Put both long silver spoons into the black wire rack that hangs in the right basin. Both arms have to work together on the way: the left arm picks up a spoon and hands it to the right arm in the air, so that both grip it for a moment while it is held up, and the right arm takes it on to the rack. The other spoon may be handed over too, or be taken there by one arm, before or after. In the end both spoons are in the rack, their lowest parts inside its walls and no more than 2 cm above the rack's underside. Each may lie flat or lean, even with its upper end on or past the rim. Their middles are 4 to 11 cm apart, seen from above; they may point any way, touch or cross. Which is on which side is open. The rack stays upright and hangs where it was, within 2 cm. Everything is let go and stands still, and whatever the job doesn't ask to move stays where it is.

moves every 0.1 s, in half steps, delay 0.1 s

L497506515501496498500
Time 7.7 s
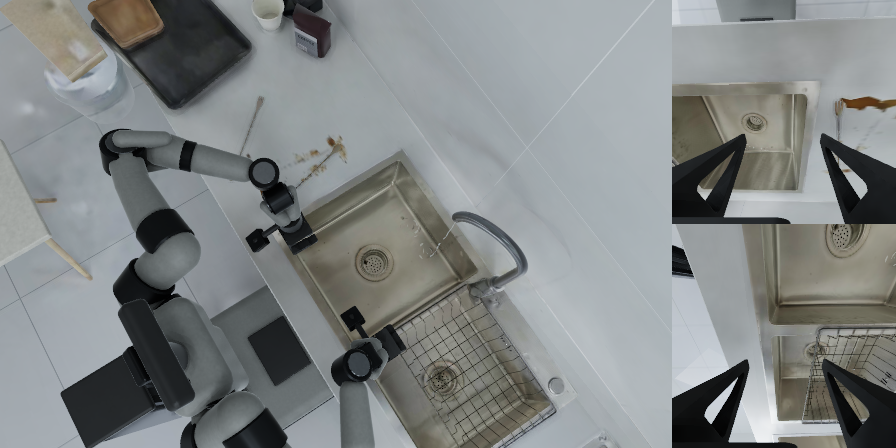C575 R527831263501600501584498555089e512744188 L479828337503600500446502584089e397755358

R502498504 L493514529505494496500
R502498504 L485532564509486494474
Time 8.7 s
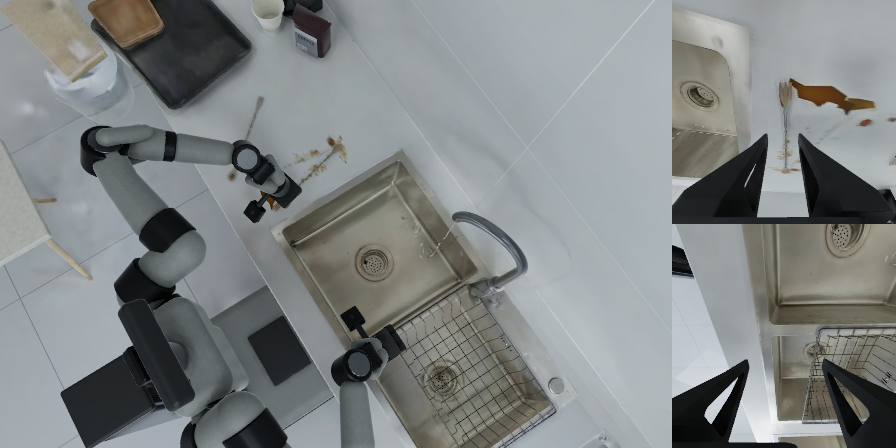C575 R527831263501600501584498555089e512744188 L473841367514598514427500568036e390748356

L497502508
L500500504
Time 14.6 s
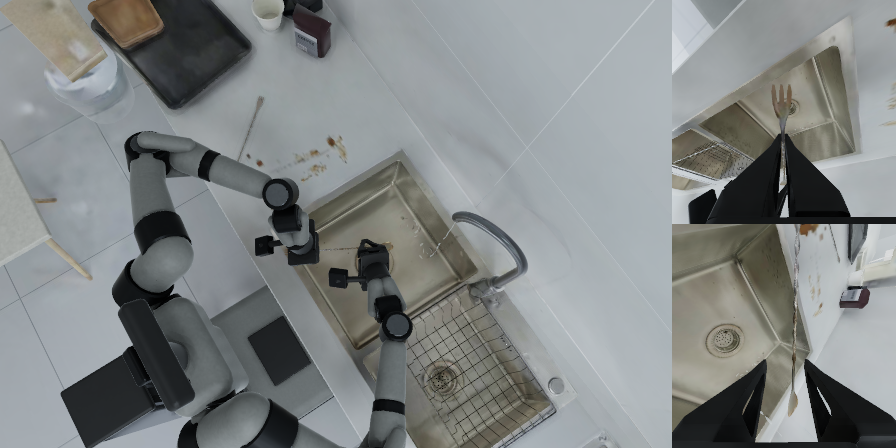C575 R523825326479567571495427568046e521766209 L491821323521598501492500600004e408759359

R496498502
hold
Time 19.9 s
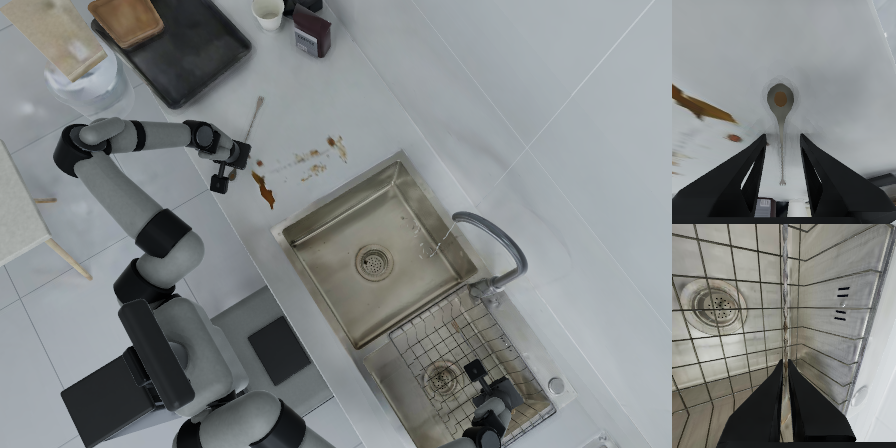C575 R607858245524591534577461550006e521772205 L437849394506598520404500526040e387735350

R497542515
R495532516
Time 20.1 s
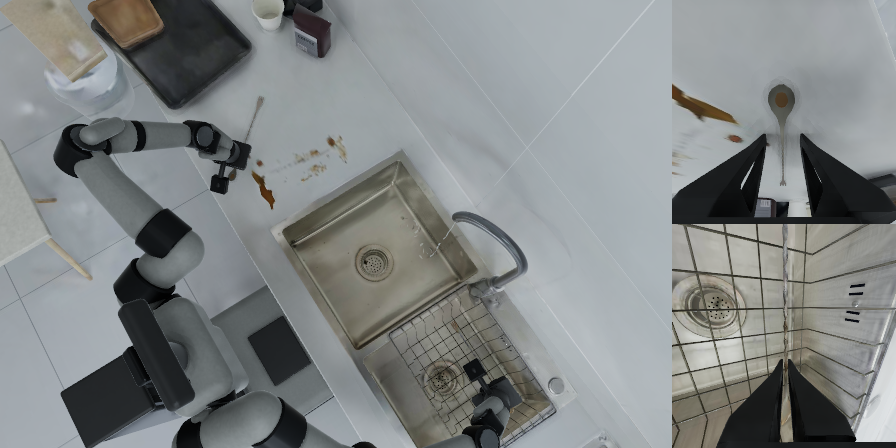C575 R608863246524591534577461550006e521776210 L437849394506598520404500526040e387735351

R495524516
R497512512
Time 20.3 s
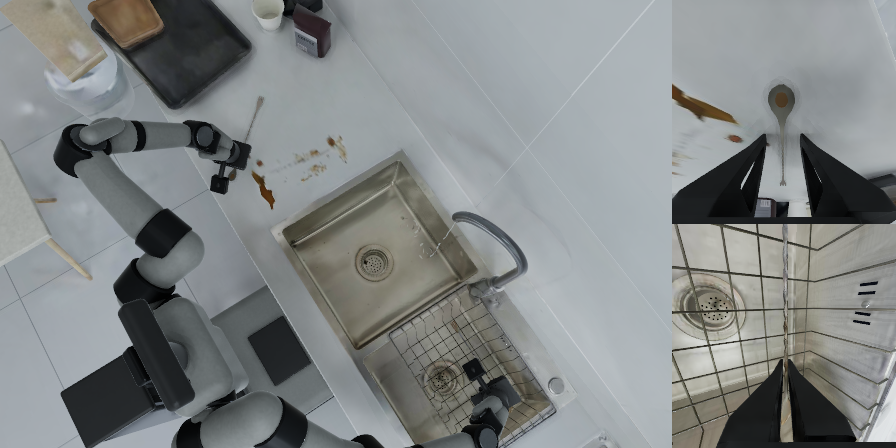C575 R607865247524591534577461550006e521777212 L437849394506598520404500526040e387735351

R497506508
R498502506
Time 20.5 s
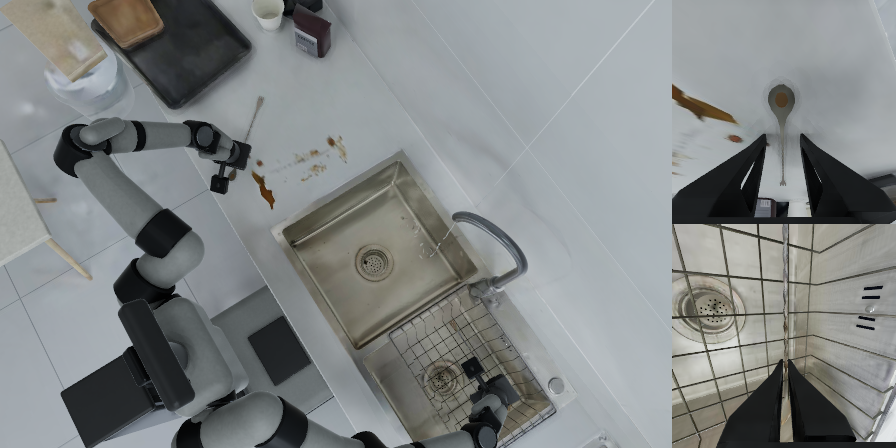C575 R607866247524591535577461550006e521778212 L437849394506598520404500526040e387735351

R497504505
R497504505
R497504505
hold
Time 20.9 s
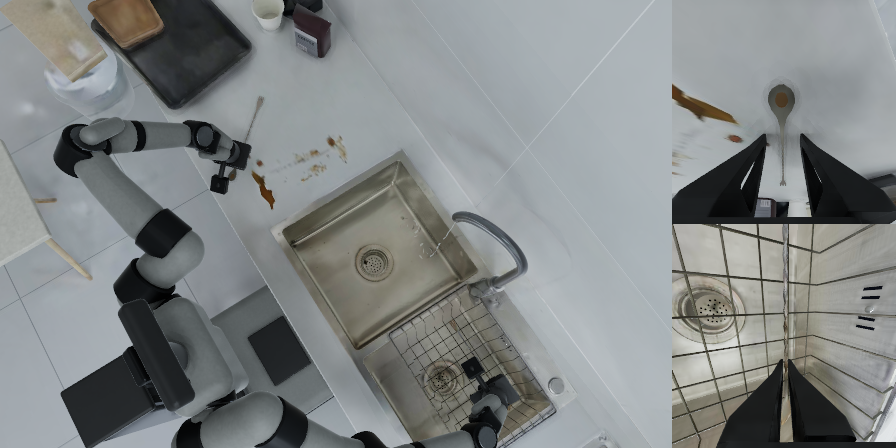C575 R607866247524591535577461550006e521778212 L437849394506598520404500526040e387735351

hold
hold
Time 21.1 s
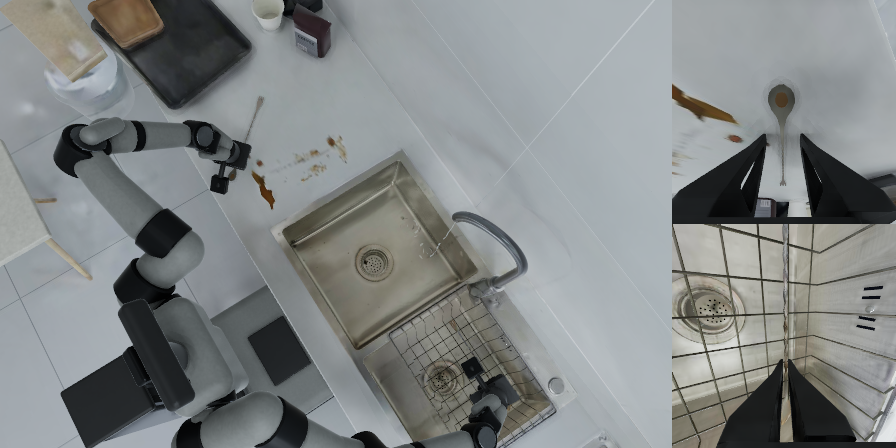C575 R607866247524591535577460550006e521778212 L437849394506598520404500526040e387735351

hold
R501500503500500500518 L499502502500500500460
R502500501500500500518 L498502499500500500460
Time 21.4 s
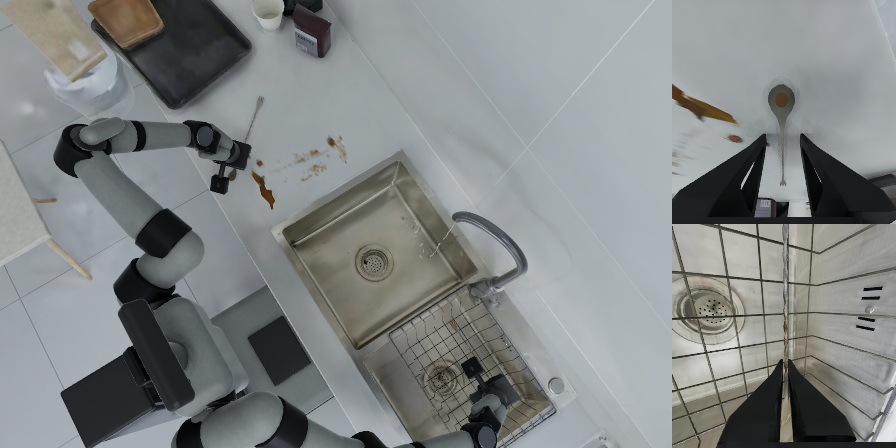C575 R607866247524590535577460550008e521778213 L437849394506598520404501526027e387735351

R500500500500500500515 L498502499501500503473
L498502499501500503493
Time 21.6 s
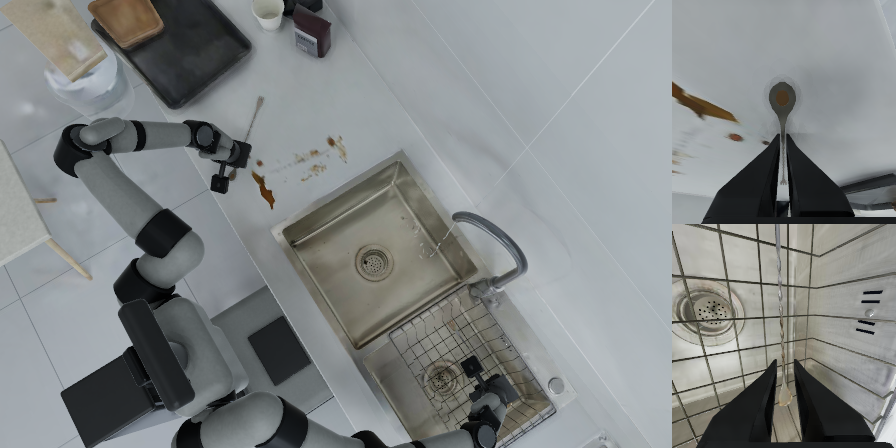C575 R607866248524590535577460550022e521778213 L437849394506598521404501526004e387735351

R500498496
hold
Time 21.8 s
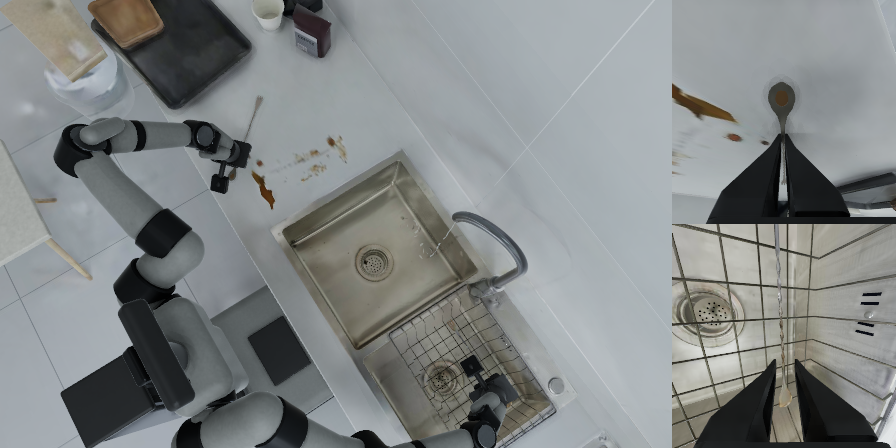C575 R607866249523590536577460550022e521778213 L437849394506598521404500526004e387735351

hold
R504498498
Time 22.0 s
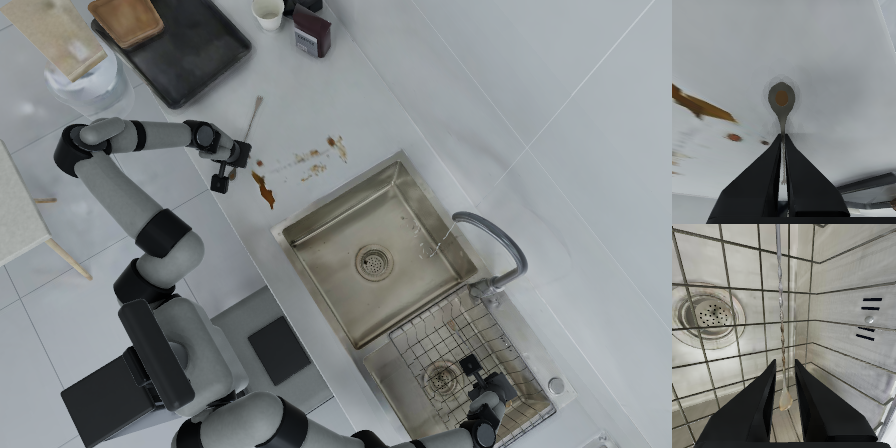C575 R606866249523590536577460550022e521778213 L437849394506598521404500526004e387735351

hold
hold
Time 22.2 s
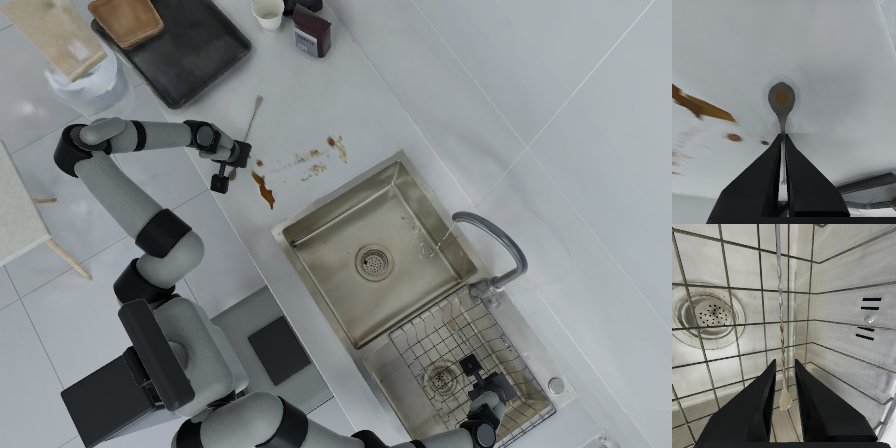C575 R607866249523590536577460550022e521778213 L437849394506598521404500526004e387735351

hold
hold
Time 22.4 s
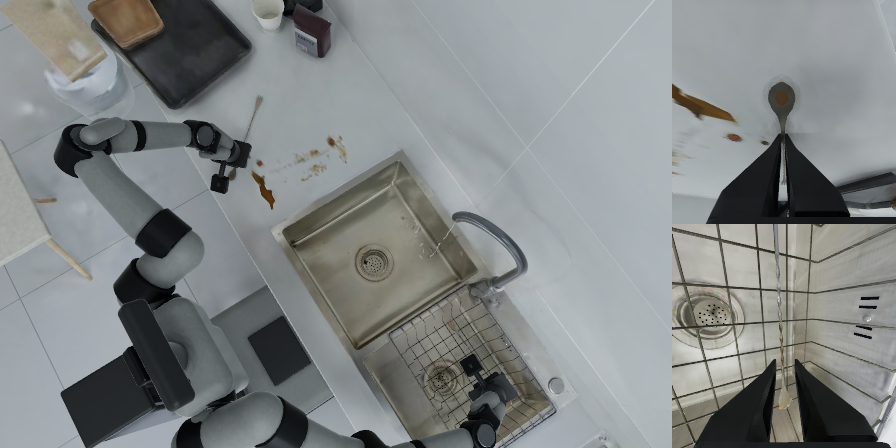C575 R607866249523590536577460550022e521778212 L437849394506598521404500526004e387735351

R498486496 L502488494
R495470492 L508474488
R496430483 L521444471498512499496
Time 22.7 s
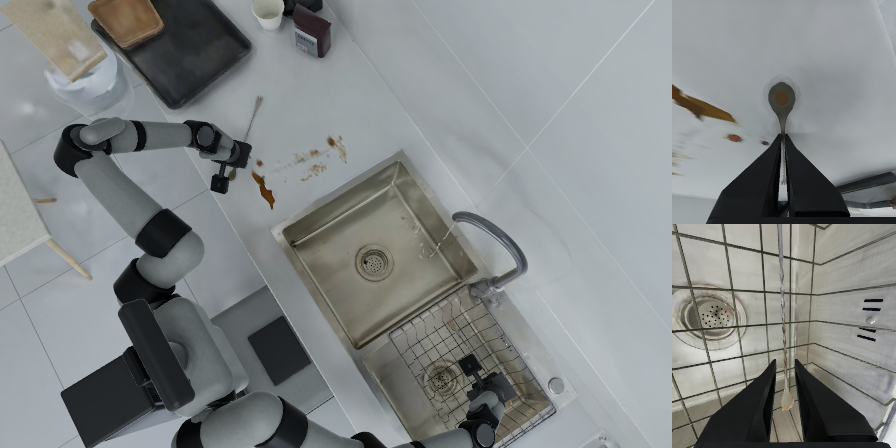C575 R605866249522591536577461551022e521777211 L437849393505598521404499527004e386734350

R504394472 L532418466501524498496
R498366470500498493500 L552410446501538498496
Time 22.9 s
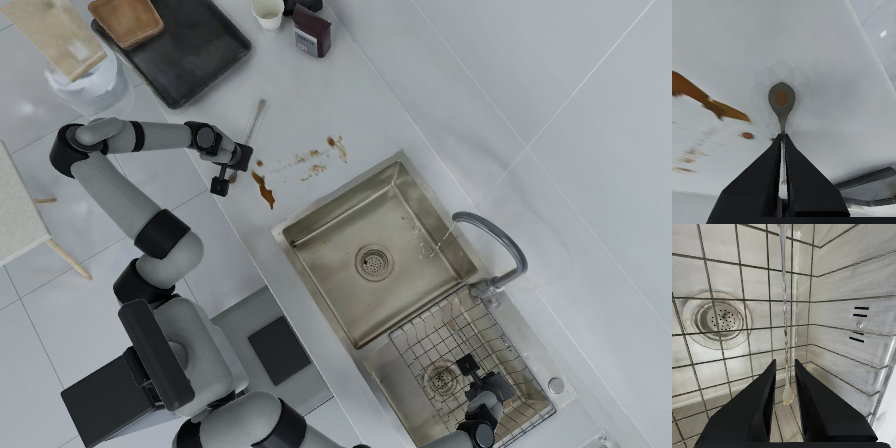C575 R603858249521591537577462551022e520769203 L440842388507598519406500534004e386730348

R485362476502496494500 L564418427501546498496
R457380511506482494508 L574442408501552498496
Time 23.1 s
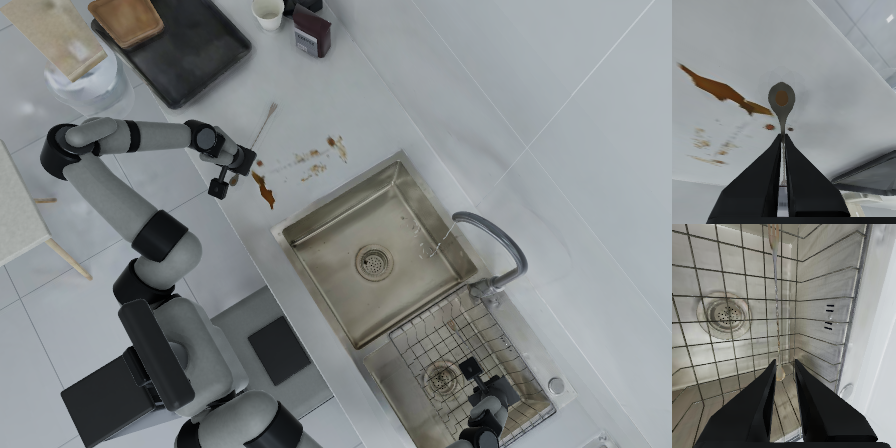C575 R601844247522590538575460552022e518759196 L446835380509598517412500548004e385726346

R436402540510470492508 L583458406504552498496
R415436572514464493515 L583472401503550499496
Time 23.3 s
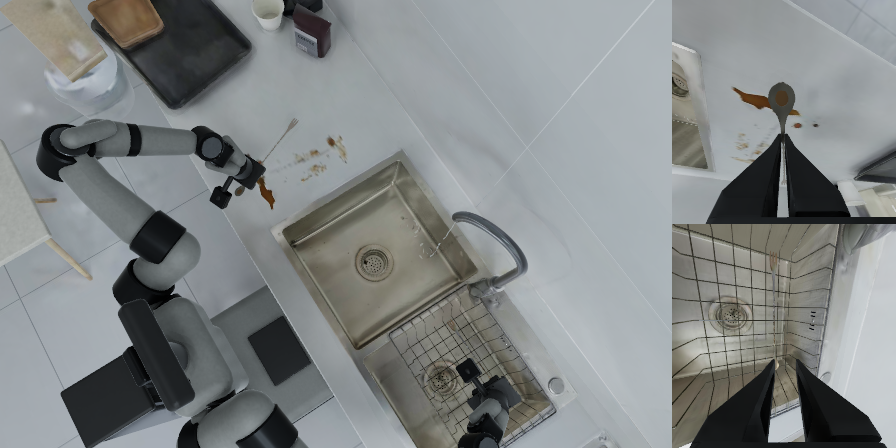C575 R596833250521588543569455558029e516752191 L453831371512598516422499563004e385725346

R407462585514464493511 L587476395499552497496
R405472591514462493516 L589474396499552497496
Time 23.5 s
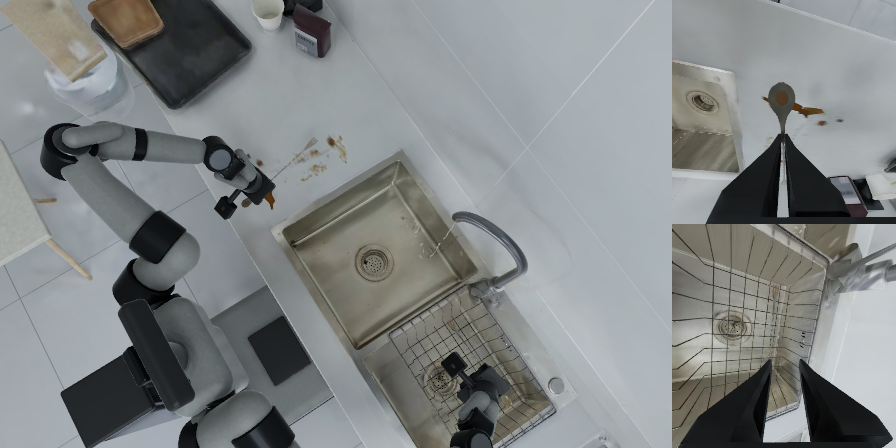C575 R589830257518586548562452562036e515749189 L459830363514598514431499573004e385727347

R405472591514462493511 L586476396499552497496
R411466590514462493515 L587476395499552497496
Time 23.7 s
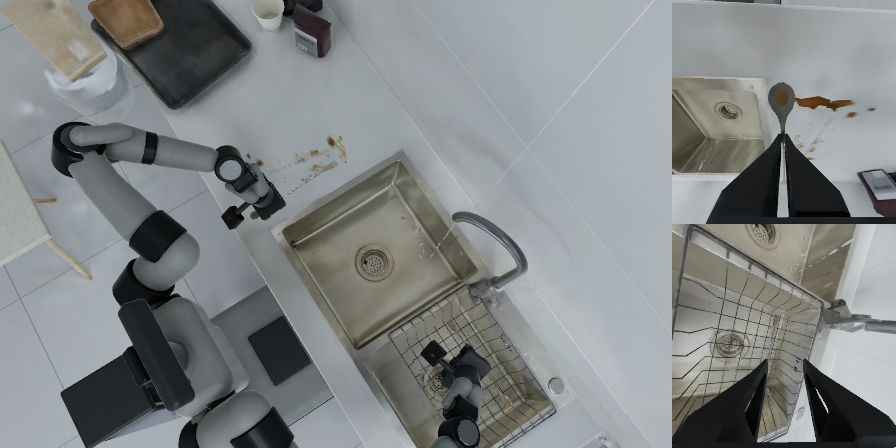C575 R576828269512582556550446568048e514747188 L469828350516598511449499586004e388735351

R408468590514462493510 L586476394499550497496
R404472593514462493515 L578476405498544496496e567560525
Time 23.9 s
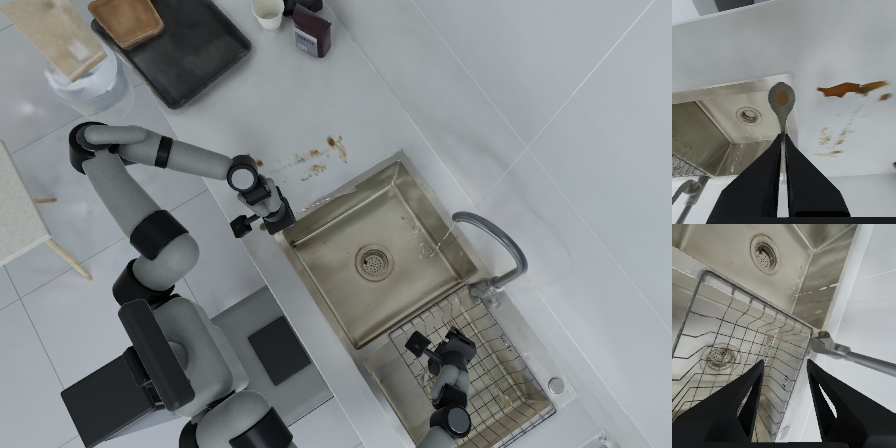C575 R568825277507579561539442571056e514747188 L477826340517598508465498594004e393743355

R402474596514462493511 L572476415498540496496e573542516
R400472602514460493513 L558476444502532497496
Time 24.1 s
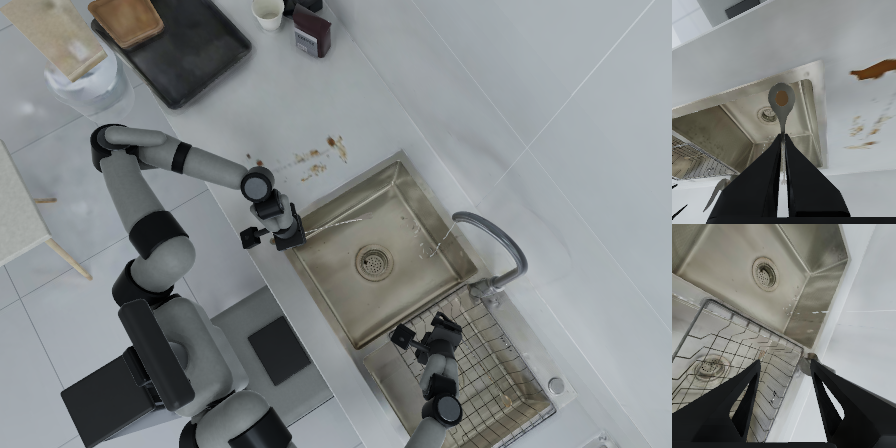C575 R559823285501577564529438573066e514747189 L482826330518598503479501598004e400749357

R398470603516458494508 L555476455502526494496
R399470601516460494505 L530488465498518499496
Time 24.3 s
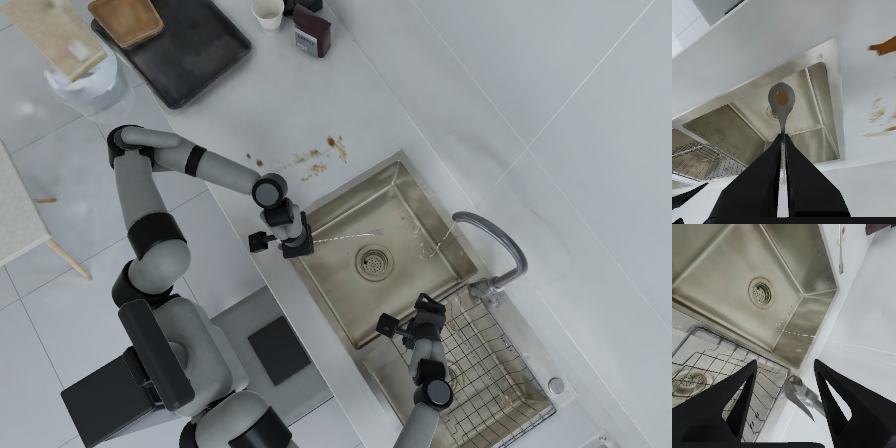C575 R550820295494573568517434573072e516749192 L488823326521598503488500599004e405752358

R399470601516460494500 L520492477500510500496
R402478599513464494500 L508496488
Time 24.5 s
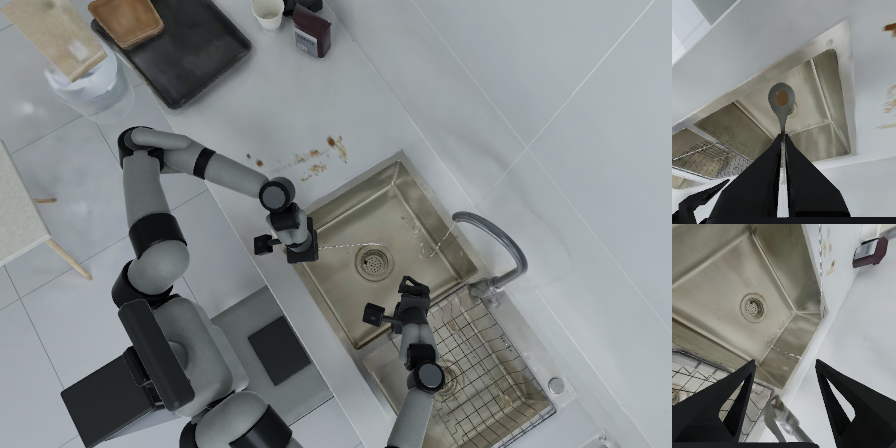C575 R541818304487570570506430571073e518752196 L491823324521598502491500600004e408754358

R410488594512470496500 L502496497
R428506582507482497500e514550545 L498498503e501478498
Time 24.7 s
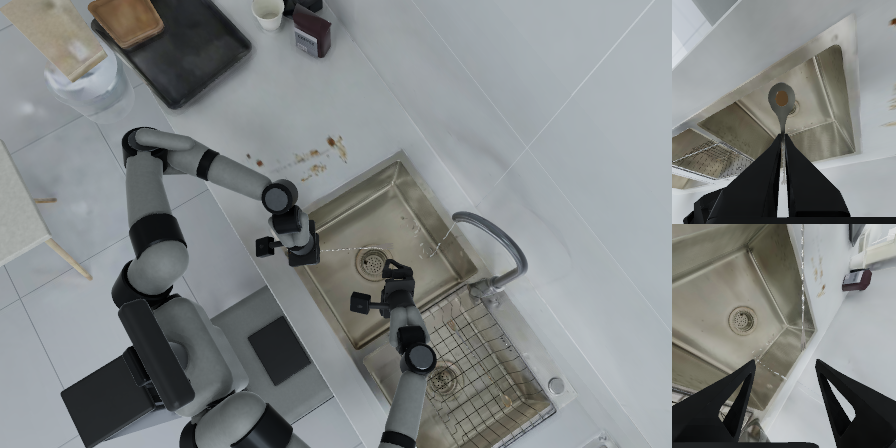C575 R532816314481567571497427568073e520755200 L491822323521598502492500600004e409753358

R440522571503492499500e511552543 L498498503e501476498
R454534553 L502494504
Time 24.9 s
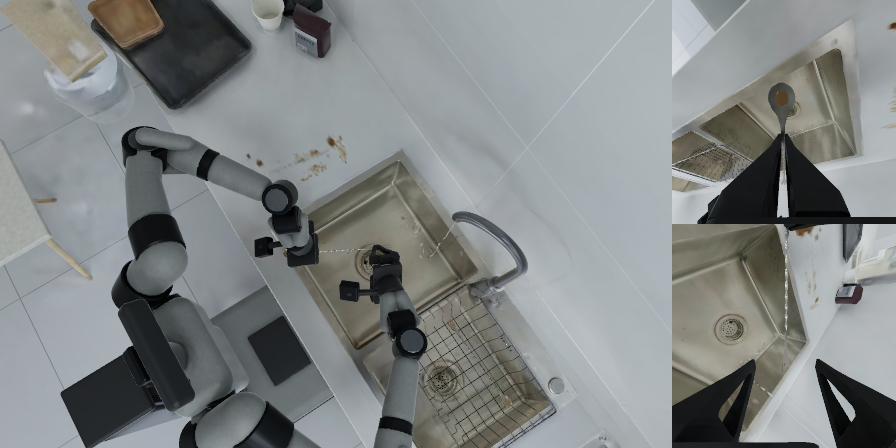C575 R527818321479567571495426567073e521759204 L490823322519598501493501600004e409752358

R466530545 L503494507
R479526529499500502473 L502496504
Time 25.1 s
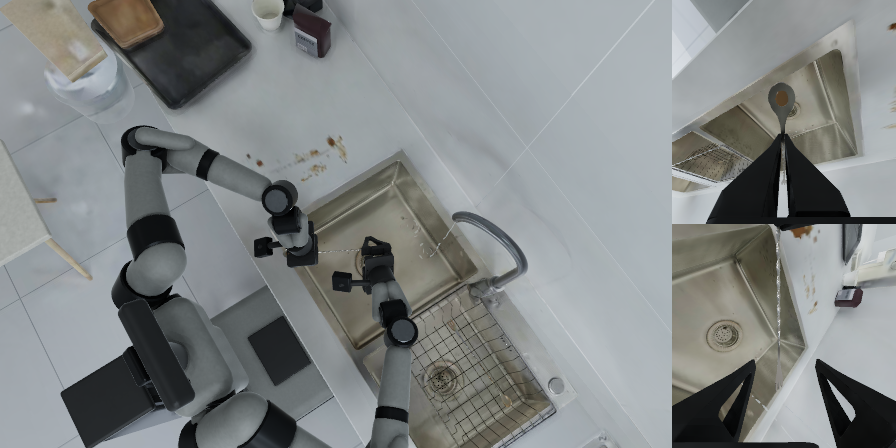C575 R524820326479566572494426567073e521763207 L490823323520598501493500600004e409752358

R485522519499500502473
R492512509498500499484
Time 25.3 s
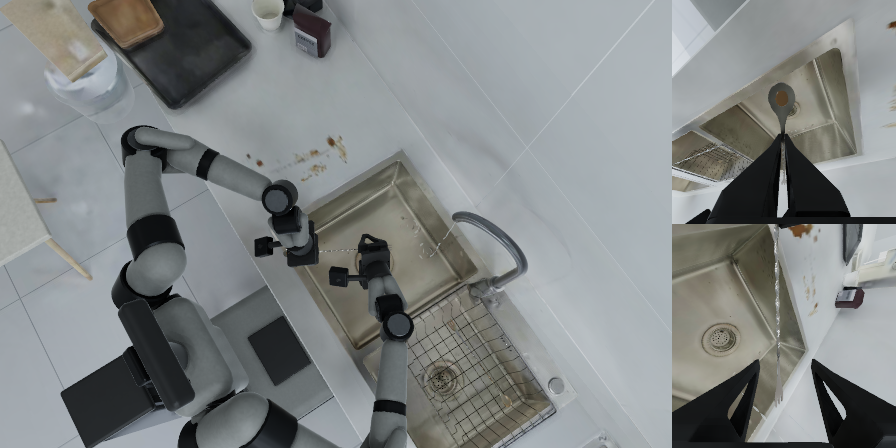C575 R522822327478566572495426567045e521765209 L491822323520598502493500600004e409751358

R495506504
R494502501
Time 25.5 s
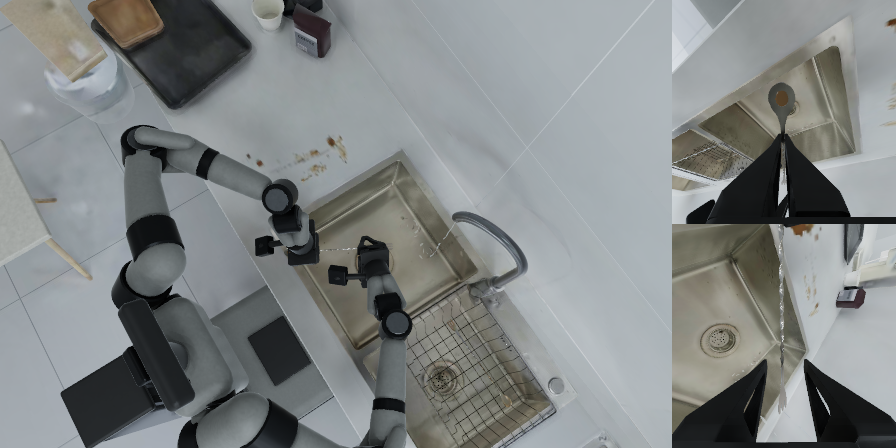C575 R522823328479566572495426567045e521766209 L491822323521598502493500600004e409751358

R494502501
R494502501
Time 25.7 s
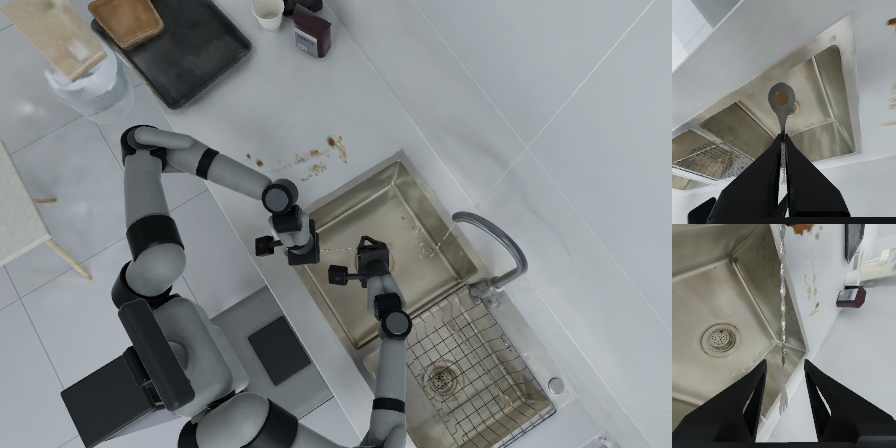C575 R522823328479566572495426567045e521766209 L491822323521598502492500600004e409751358

R494502501
R496500502
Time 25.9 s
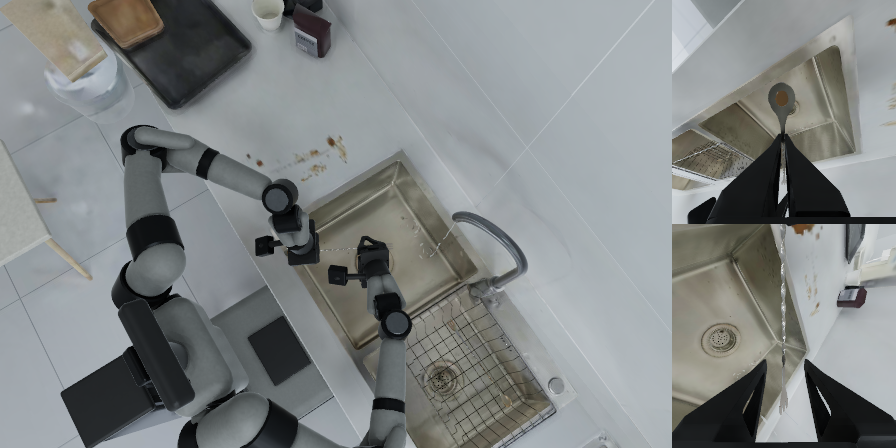C575 R522823328479567572495426567045e521766209 L491822323521598501492500600004e409751358

hold
hold
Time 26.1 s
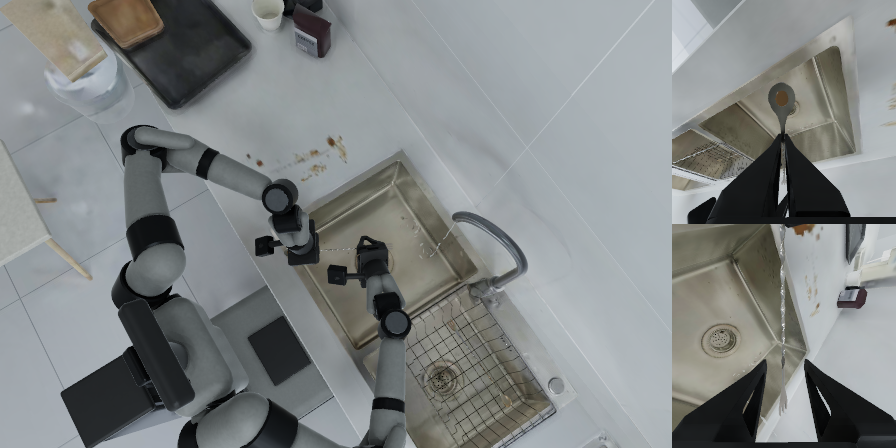C575 R522823328479567571495426567045e521766209 L491822323520598501492500600004e409751358

hold
hold
R500500500500500500460
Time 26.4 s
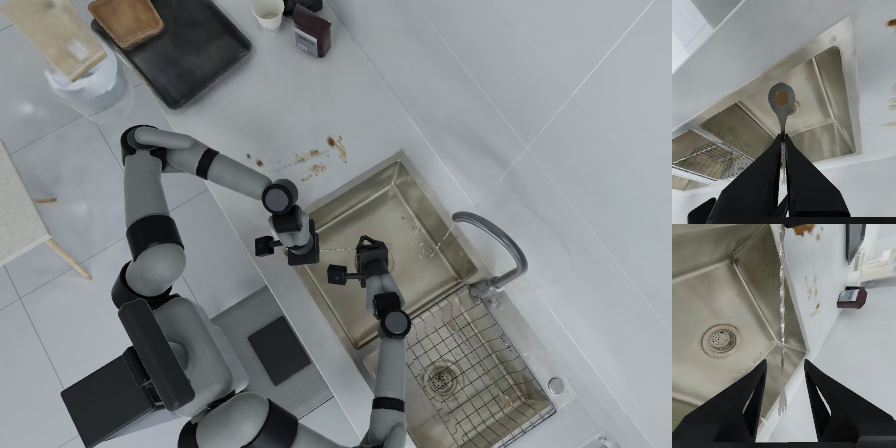C575 R522823328479567571495426567045e521766209 L491822323520598501492500600004e409751358

R500500500500500500460
R500500500500500500468
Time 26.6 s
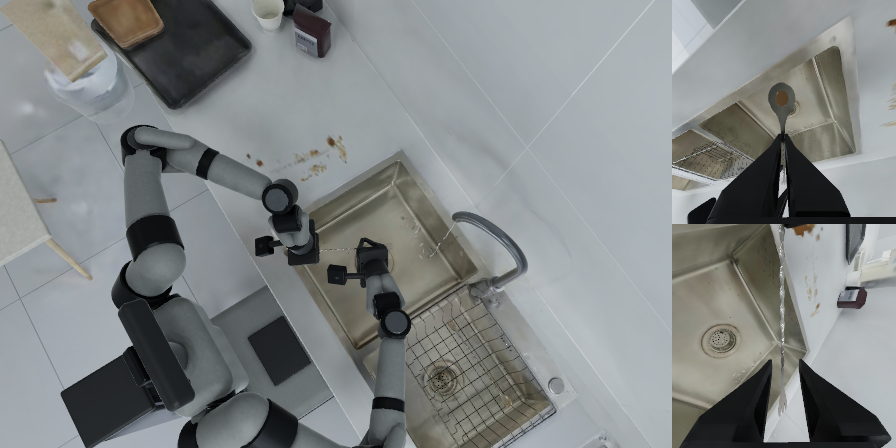C575 R522823328479567571495426567012e521766209 L491822323520598501492500600004e409751358

R500500500500500500488
R499498502502500501495
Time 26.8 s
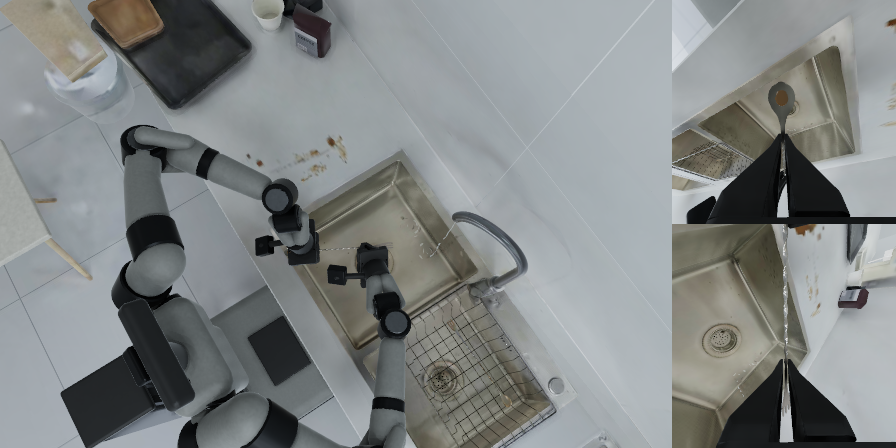C575 R522824328479567571494427568006e521766209 L491822323521598502492500600004e409751358

R500498500502500501495
R500500500499500502495
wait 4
L498500499500500500523
L498500499500500500523
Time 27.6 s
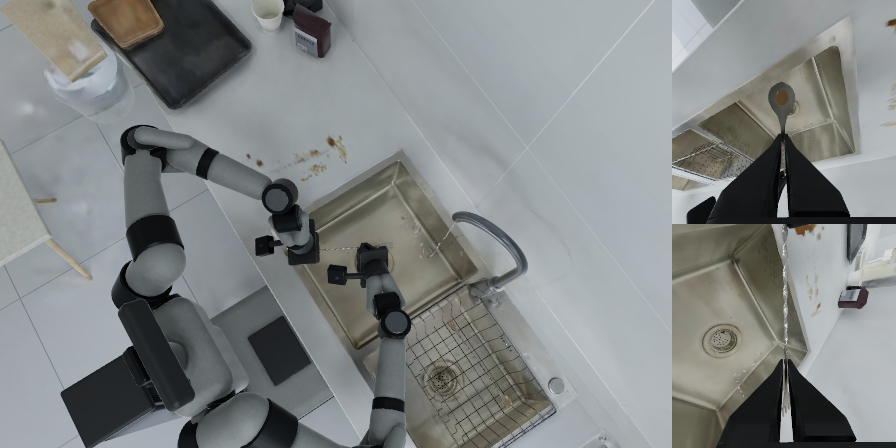C575 R522824328479567571495427568006e521766210 L491822323521598502492500600007e409751358

L500502500500500500519
hold
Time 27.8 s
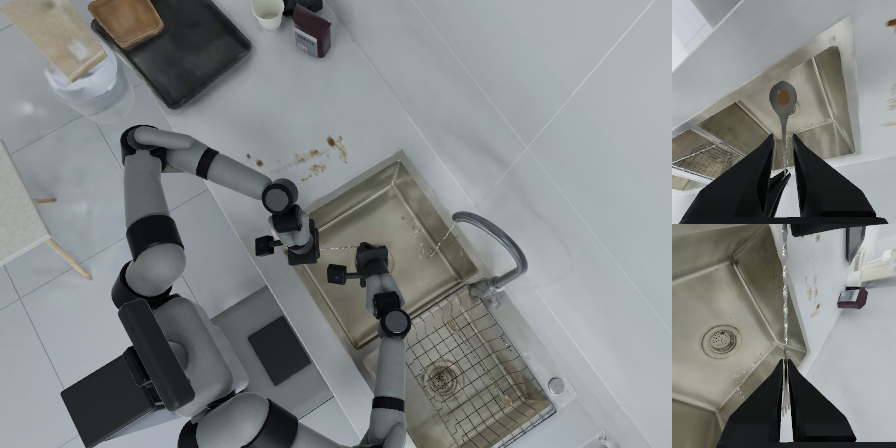C575 R522823328479567571495426568006e521766210 L491822323521598502492500600025e409751358

hold
hold
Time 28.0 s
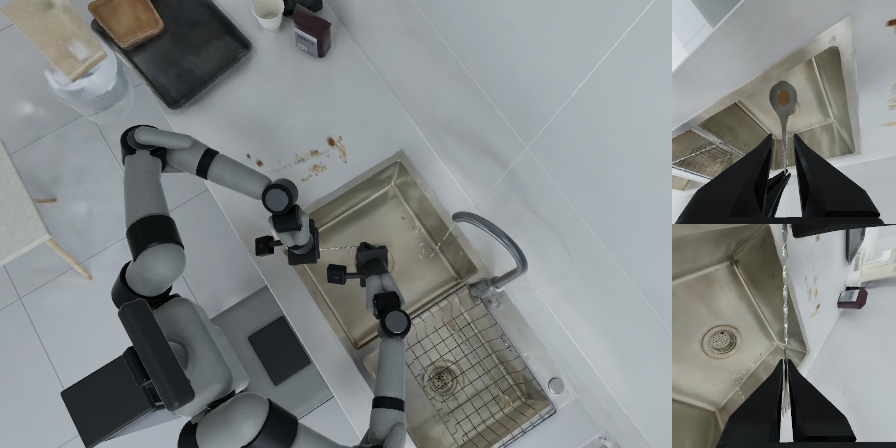C575 R522823328478567571495427568006e521766210 L491822323521598502492500600025e409751358

hold
L494486501
L492472502
R513502484 L470460516500500500511
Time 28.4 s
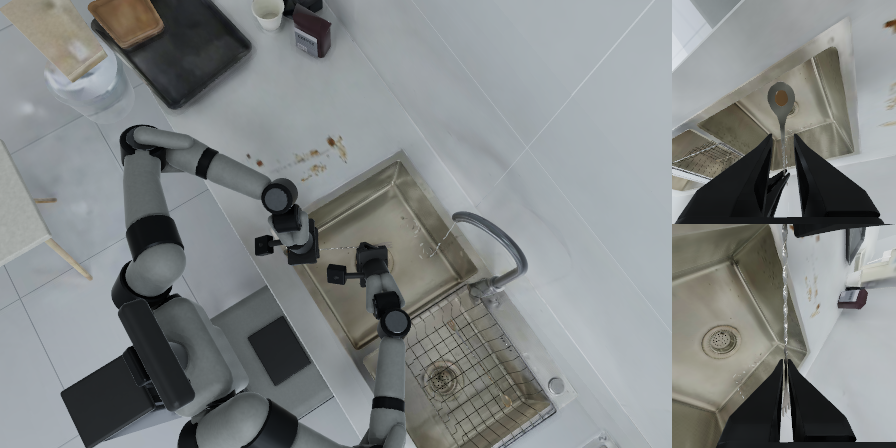C575 R522823328478567571495427568006e521766210 L490821324520598502492500600025e408749358

R521502471500502500495 L452456533501502498511
R545506441492516505495 L445472545503500499512
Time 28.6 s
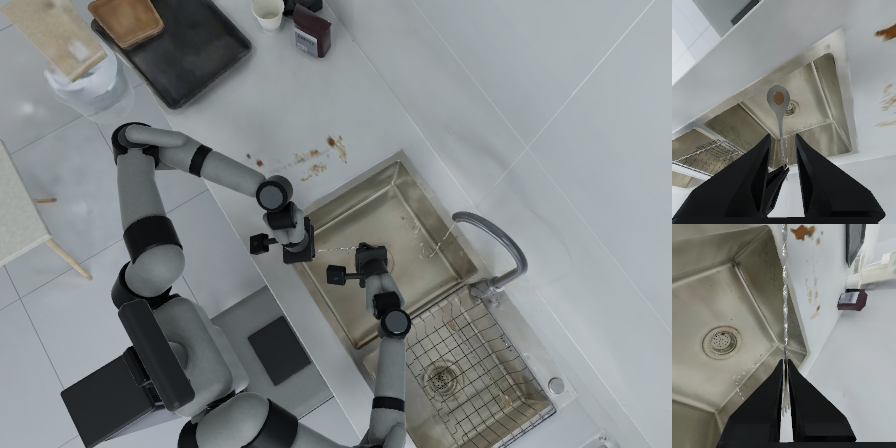C575 R522824326477567570494427568006e521765208 L485817325520598499493502600034e403744357

R570506414485528509495 L451488547503498499506
R587508392477536509495 L462498530502498501506e463458480
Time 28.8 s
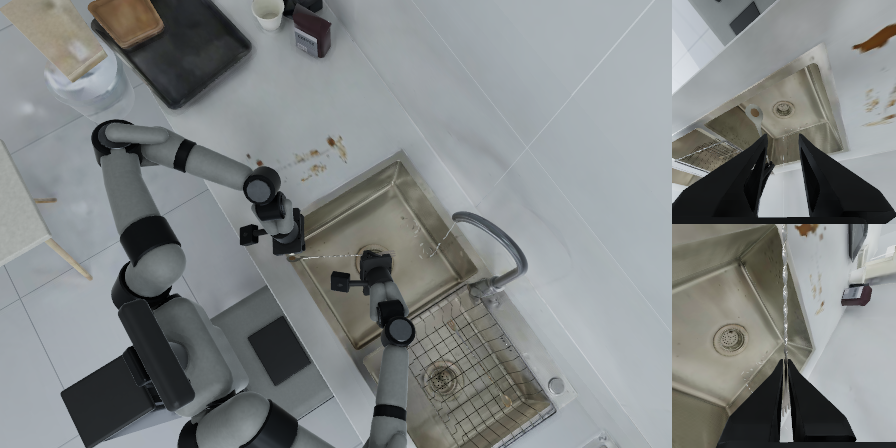C575 R527825319480569569504430571006e520762203 L481815329521598501492501600039e398740355

R595508383476538508495 L473500520e478466483
R594508380476538508495 L491494511
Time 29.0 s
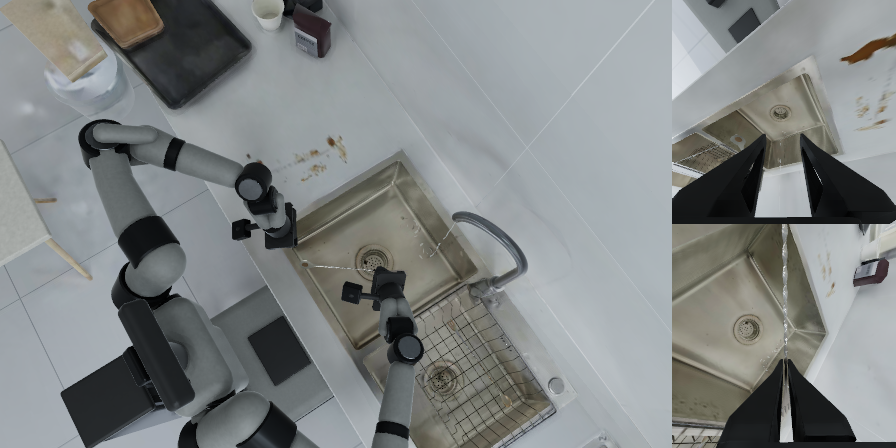C575 R536825308487574566515436575006e518757198 L476816330519598500493502600041e395737354

R593510379475538510495 L504492512
R593508382476540511495 L504496505
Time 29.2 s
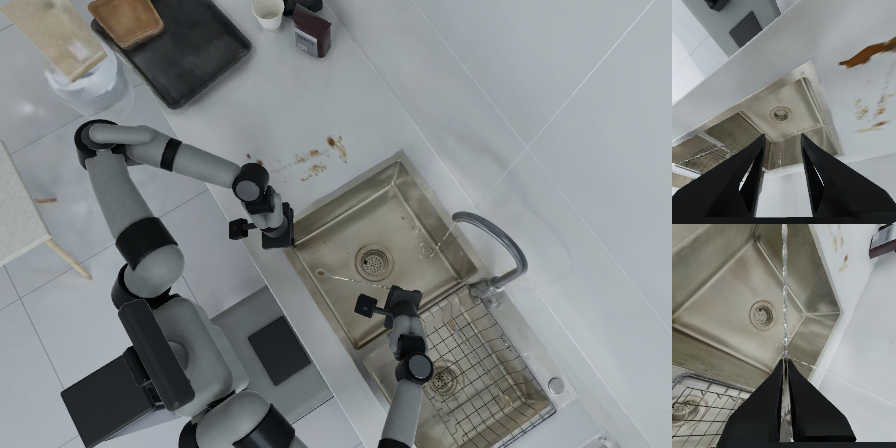C575 R542826299490578562524442578006e517753194 L476816331519598501493501600042e395736353

R597508380477540509495 L504496505
R594508377475540510495 L504496505
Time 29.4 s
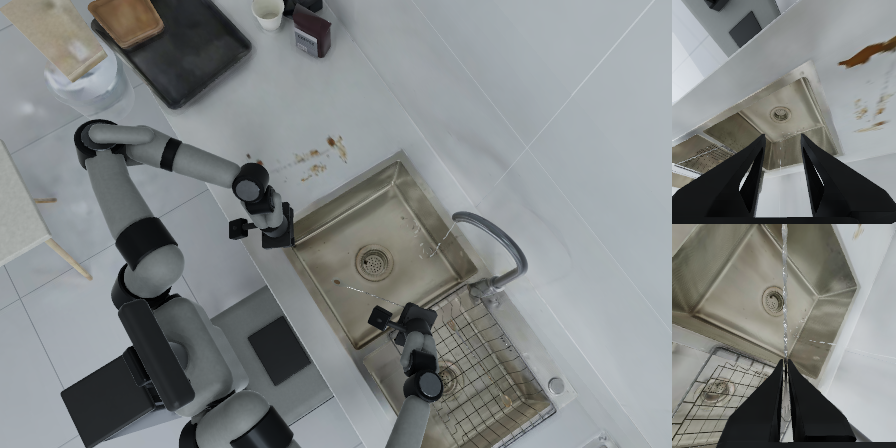C575 R553828285495584555540452578006e514748190 L476815331520598501493500600042e395736353

R596506378475538510495 L504496505e503482492
R593502382477538509495 L502498504e504480491
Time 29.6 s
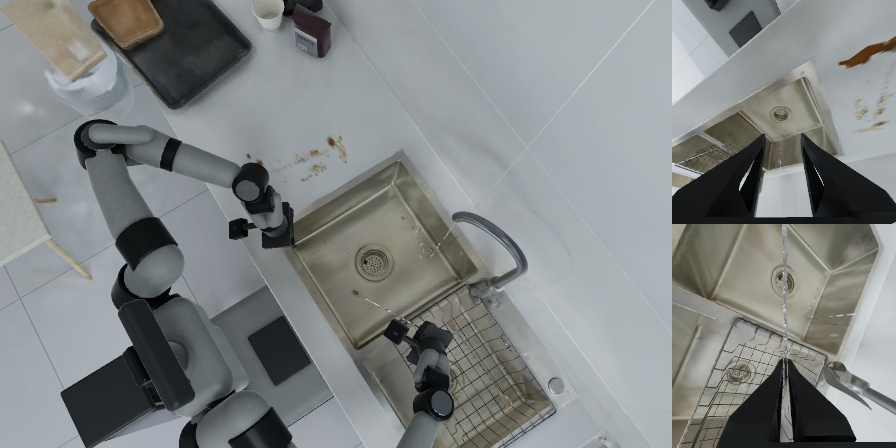C575 R562829273498588547552461576006e513746188 L476815332520598501492500600042e395735353

R592504381477538509495 L507494504
R589512381476538511495 L507496500
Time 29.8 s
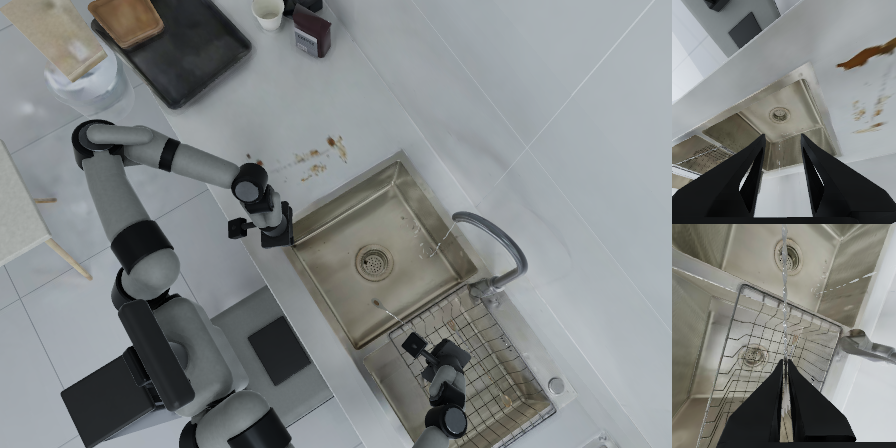C575 R570830261500592540563469571006e512745187 L477815332521598502492500600042e395733352

R591514385477540509495 L498504499
R577542407477536509495 L497504498
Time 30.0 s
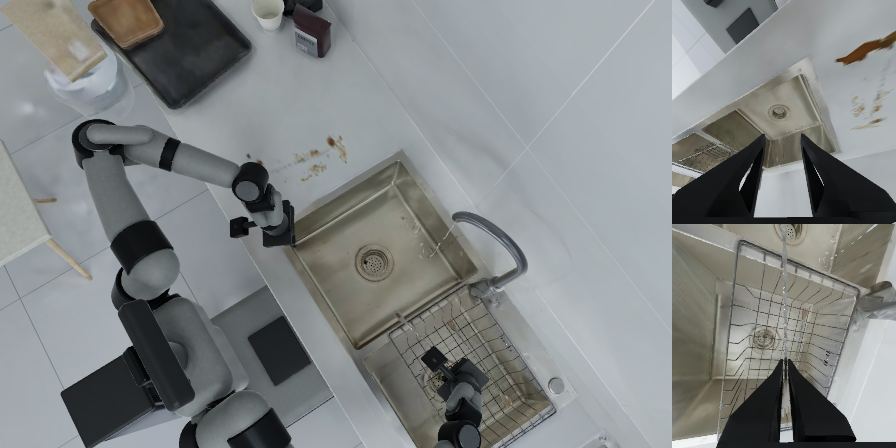C575 R581830248503595532573476564006e513745187 L477815332521598502492500600042e395733352

R562570423479534510495
R535594465489518510495 Le503484492
